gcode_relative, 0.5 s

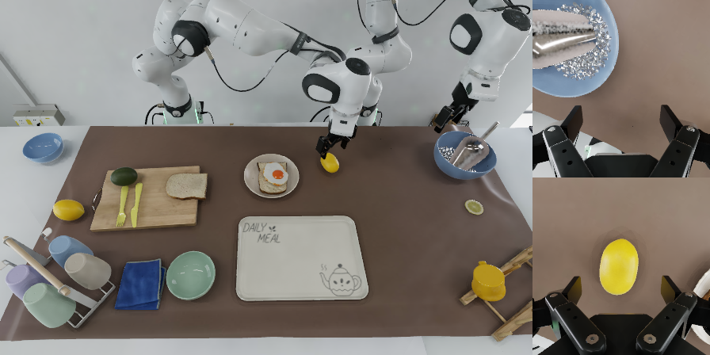R 369 201 91, 0 0 -100, 50 -87 0, 88. L 365 546 208, 0 0 -100, 50 -87 0, 84. Camera 1065 -56 889, -59 2 -80, 2 100 1

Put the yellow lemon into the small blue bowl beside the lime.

T1 G91 G1 X-3.5 Y0.2 Z-49.2
T2 G91 G1 X0.6 Y0.2 Z0.2 A0.0 B-0.1 C0.0 S84.5
